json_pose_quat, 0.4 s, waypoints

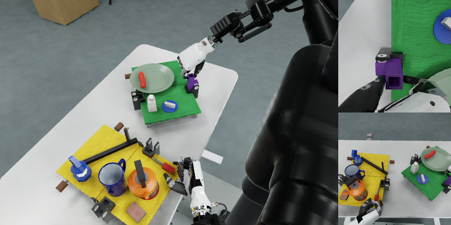R 397 -251 80, 0 0 -100, 69 72 0, 23, tips -16 120 199, -18 162 214, -29 117 165, -49 121 160, -70 124 156. L 274 120 31, 92 -9 -38, -9 -100 0, 41, tips 20 98 206, 21 170 209, 30 114 157, 51 119 153, 72 124 149. Camera 112 398 697, 33 -55 -77, -86 -51 0
{"right": {"position": [0.397, -0.251, 0.080], "rotation": [0.002, 0.374, 0.927, -0.001], "gripper": 0.023, "thumb": [-0.016, 0.120, 0.199], "index": [-0.018, 0.162, 0.214], "middle": [-0.029, 0.117, 0.165], "ring": [-0.049, 0.121, 0.160], "little": [-0.070, 0.124, 0.156]}, "left": {"position": [0.274, 0.120, 0.031], "rotation": [0.025, 0.829, -0.040, 0.558], "gripper": 0.041, "thumb": [0.020, 0.098, 0.206], "index": [0.021, 0.170, 0.209], "middle": [0.030, 0.114, 0.157], "ring": [0.051, 0.119, 0.153], "little": [0.072, 0.124, 0.149]}}

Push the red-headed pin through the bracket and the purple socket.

{"right": {"position": [0.397, -0.251, 0.092], "rotation": [0.002, 0.374, 0.927, 0.001], "gripper": 0.000}, "left": {"position": [0.276, 0.119, 0.023], "rotation": [0.026, 0.827, -0.042, 0.560], "gripper": 0.040}}
